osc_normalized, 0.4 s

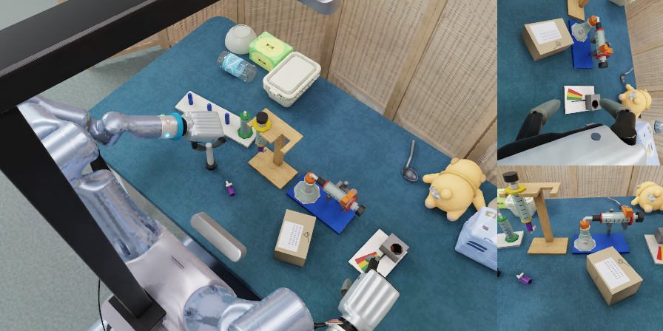R 277 -271 225, 55 41 -72, 82 -10 57, 54, tips 3 62 133, 5 137 141, -7 87 84, -25 86 81, -44 91 80. L 337 253 101, 0 1 -100, 87 -49 0, 17, tips -1 73 134, 1 115 142, 11 83 87, 29 84 82, 48 90 80. Camera -112 -302 1196, 38 34 -86, 67 -74 0

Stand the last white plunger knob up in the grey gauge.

[-0.136, 0.237, 0.181, 0.081, -0.175, -0.016, -0.04, 0.000, 0.000, 0.000, 0.000, 0.000, 0.000, 0.000, 0.000, 0.000, 0.000, 0.000, 0.000, 0.000, 0.000, 0.000, -0.018, -0.041, 0.181, -0.125, 0.084, 0.027, 1.00, 0.000, 0.000, 0.000, 0.000, 0.000, 0.000, 0.000, 0.000, 0.000, 0.000, 0.000, 0.000, 0.000, 0.000, 0.000]
